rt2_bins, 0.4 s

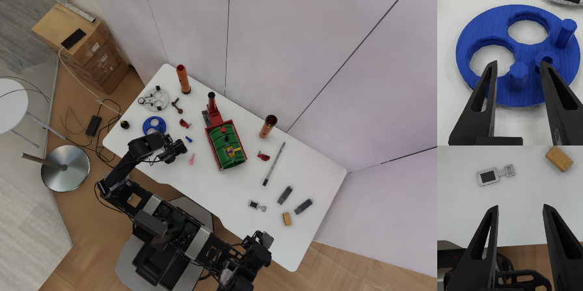R 181 -343 269, 68 -5 -73, -7 -100 0, 37. L 342 337 40, 43 82 -37, 89 -47 0, 37. Camera 165 -159 1323, 22 14 -97, 53 -85 0

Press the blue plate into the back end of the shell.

0 128 128 128 128 128 128 158 128 128 128 128 127 128 255
